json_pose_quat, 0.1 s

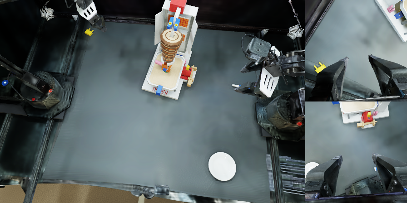R 33 -234 212, 19 50 -85, 94 -34 1, 66. L 279 274 121, 4 -46 -89, -79 -55 25, 43. Camera -305 21 802, 38 2 -93, 9 -100 1
{"right": {"position": [0.033, -0.234, 0.212], "rotation": [0.155, -0.785, -0.555, -0.228], "gripper": 0.066}, "left": {"position": [0.279, 0.274, 0.121], "rotation": [0.204, 0.873, -0.426, 0.121], "gripper": 0.043}}

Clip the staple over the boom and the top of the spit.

{"right": {"position": [0.033, -0.234, 0.211], "gripper": 0.067}, "left": {"position": [0.292, 0.311, 0.103], "rotation": [0.143, 0.914, -0.363, 0.111], "gripper": 0.044}}
